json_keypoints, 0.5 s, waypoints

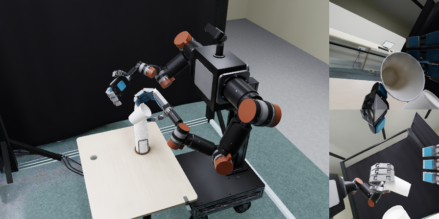R 542 -177 513, -35 81 48, -41 -59 69, 114, tips -100 -43 147, -145 -176 140, -118 -196 137, -90 -214 135. L 480 67 431, 89 -2 -46, 31 -71 64, 69, tips -101 55 141, -118 146 144, -85 153 141, -55 163 136. Camera 870 1474 1454, -28 -78 -56, -94 34 0
{"right": {"points": [583.6, -273.2, 455.5, 569.7, -136.9, 466.6, 514.1, -216.1, 559.4], "thumb": [-100.2, -43.4, 146.8], "index": [-145.0, -175.8, 140.3], "middle": [-118.2, -195.8, 137.2], "ring": [-89.8, -213.5, 134.5]}, "left": {"points": [373.4, 69.6, 486.3, 494.1, 36.0, 459.8, 466.2, 98.9, 403.2], "thumb": [-100.7, 54.9, 141.1], "index": [-118.4, 145.8, 143.9], "middle": [-85.2, 152.6, 140.9], "ring": [-54.7, 162.7, 136.1]}}

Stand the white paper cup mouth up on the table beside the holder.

{"right": {"points": [576.5, -293.5, 454.7, 563.8, -156.4, 465.1, 506.6, -237.0, 559.6], "thumb": [-100.2, -43.7, 146.7], "index": [-144.9, -175.6, 140.4], "middle": [-118.1, -195.5, 137.3], "ring": [-89.7, -213.3, 134.6]}, "left": {"points": [420.3, 65.2, 406.6, 515.8, 73.4, 321.8, 447.2, 123.5, 296.0], "thumb": [-101.4, 54.6, 141.3], "index": [-118.8, 146.4, 143.9], "middle": [-85.0, 152.3, 140.8], "ring": [-54.4, 162.0, 135.9]}}
